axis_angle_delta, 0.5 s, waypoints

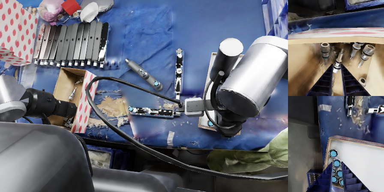R 207 -242 93, -17 20 -96, 98 3 -17, 22. L 235 283 18, -3 -12 -99, 17 98 -13, 20. Camera 143 -204 707, 21 30 -93, 6 -96 -29

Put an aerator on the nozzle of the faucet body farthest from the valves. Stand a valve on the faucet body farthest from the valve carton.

right position: 0.0 0.0 0.6; gripper: 0.0
left position: 0.2 0.2 1.2; rotation: -0.11 -0.65 -0.76 0.1; gripper: 0.0
